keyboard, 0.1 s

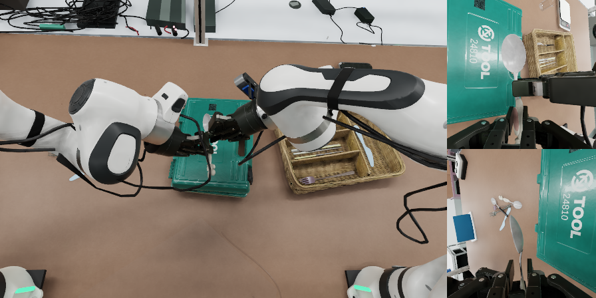R 4 662 373, -71 71 -1, 71 71 3, 23. L -5 663 332, 70 70 15, 71 -71 -4, 17. Camera 903, 5 89 45, 100 -6 0

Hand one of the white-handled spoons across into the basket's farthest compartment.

R> x2 L> x17
